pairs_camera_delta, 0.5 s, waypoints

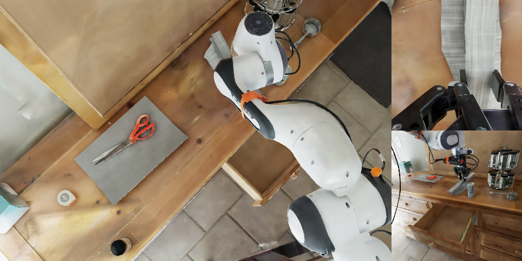R 137 -203 1182, -4 15 99, -87 48 -11, 32. Camera 1160, 0 -24 -97

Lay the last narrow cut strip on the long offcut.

position x=+0 y=+1 z=+1 rotation rx=-0.5 ry=-0.9 rz=-1.0 grip=-32
